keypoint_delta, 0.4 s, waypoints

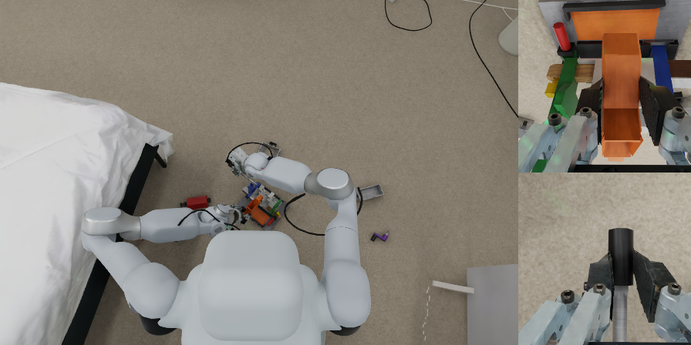R -121 1366 526, -40 86 31, 62 0 79, 19. L -47 1346 302, 38 87 29, -72 8 69, 28. Camera 1495, 0 94 34, 100 0 0

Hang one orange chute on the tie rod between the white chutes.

R500500500508500510492500490 L504510509509499492491501509
